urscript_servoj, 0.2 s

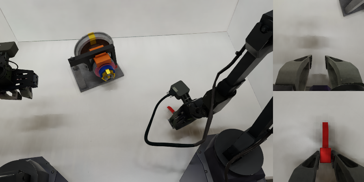R joints 22 8 77 1 -21 -4, 195 -204 46, 39 18 -90, 42 -91 0, 17. L joints 2 -21 46 0 56 2, 258 298 206, 16 1 -99, -2 -100 -1, 27. Camera -119 -3 715, 56 -8 -83, -15 -99 -1
servoj([0.3852, 0.1394, 1.3516, 0.0216, -0.3709, -0.0636]) # right
rq_move(190) # right
servoj([0.0394, -0.3639, 0.7949, -0.0050, 0.9697, 0.0403]) # left
rq_move(153) # left

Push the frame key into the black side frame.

servoj([0.3978, 0.0730, 1.3502, 0.0349, -0.3027, -0.0773]) # right
rq_move(255) # right
rq_move(150) # left
